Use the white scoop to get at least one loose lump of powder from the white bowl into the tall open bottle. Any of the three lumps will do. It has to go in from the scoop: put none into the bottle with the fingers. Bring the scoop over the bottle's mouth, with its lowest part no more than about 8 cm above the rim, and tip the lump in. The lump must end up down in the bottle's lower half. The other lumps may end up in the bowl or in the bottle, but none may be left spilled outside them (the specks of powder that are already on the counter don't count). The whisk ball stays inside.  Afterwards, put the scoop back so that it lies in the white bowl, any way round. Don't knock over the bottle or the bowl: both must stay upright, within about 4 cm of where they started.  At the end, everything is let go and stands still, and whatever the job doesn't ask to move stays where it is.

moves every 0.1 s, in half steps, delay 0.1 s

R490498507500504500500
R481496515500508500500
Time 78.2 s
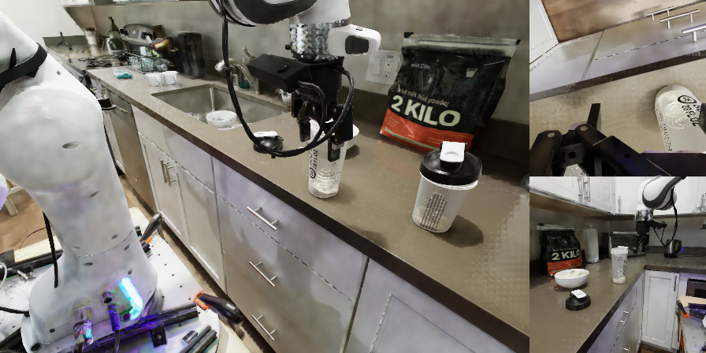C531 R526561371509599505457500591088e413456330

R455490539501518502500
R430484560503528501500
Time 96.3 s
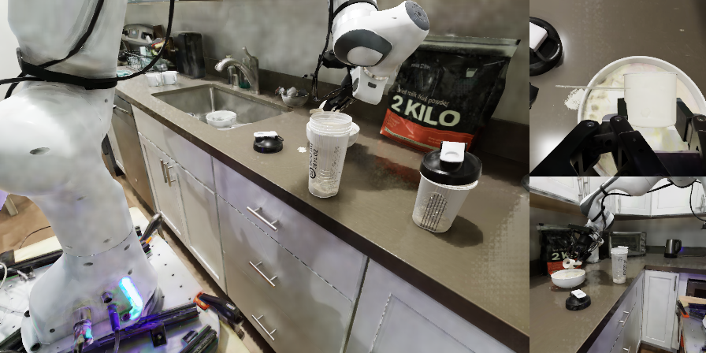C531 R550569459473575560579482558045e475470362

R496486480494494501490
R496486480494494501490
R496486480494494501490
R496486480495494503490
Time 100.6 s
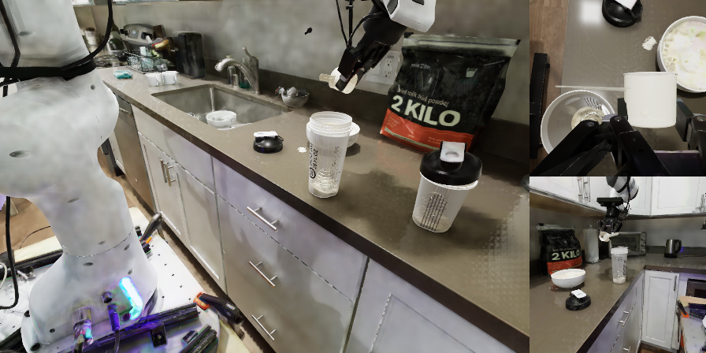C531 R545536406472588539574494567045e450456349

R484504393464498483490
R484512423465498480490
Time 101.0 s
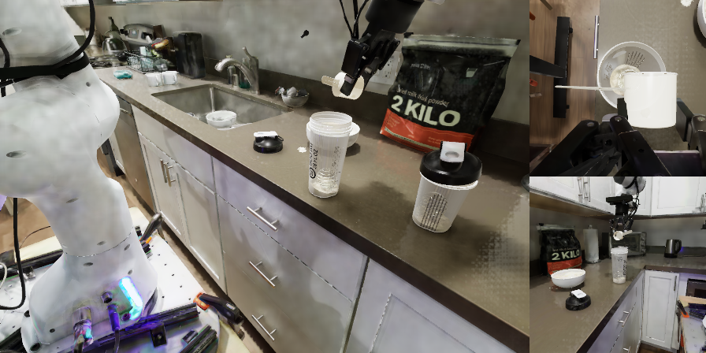C531 R543536391477595523573501569045e443455348

R499508512470498464490
R500508518471498461490
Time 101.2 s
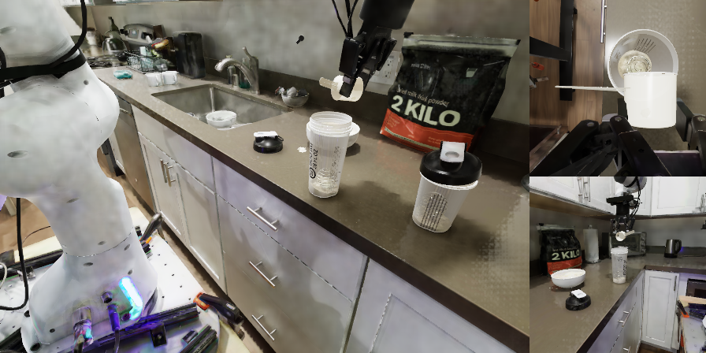C531 R542536389483598514573503569045e439454348

R500506521471498461490
R500506518471498461490
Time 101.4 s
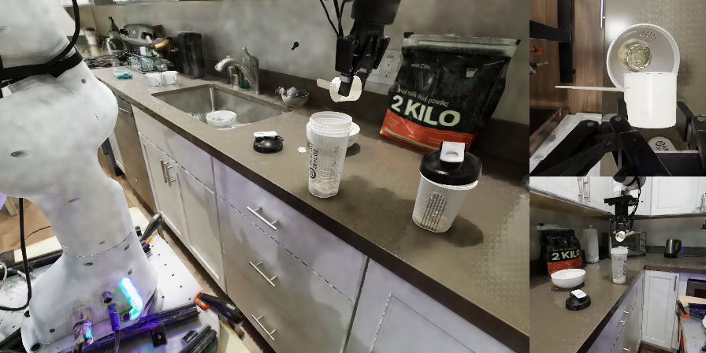C531 R542536390491599505573503568045e435454348

R500506518471498463490
R500508518471498463490
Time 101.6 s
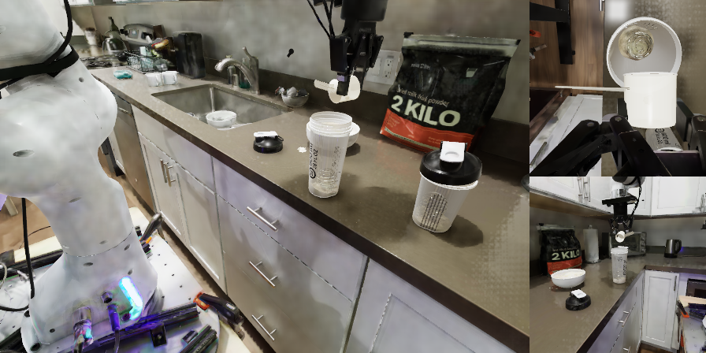C531 R541536390499600496573504568045e432454348

R500508518474496464490
R501508520475496466490
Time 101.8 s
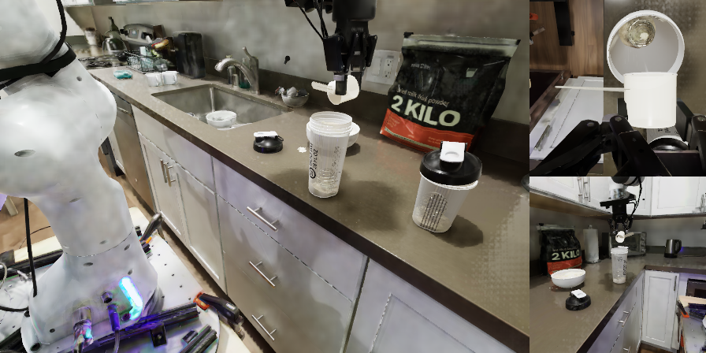C531 R541536390507599487574504567045e428454349

R501508520482494471490
R503506519488494477490
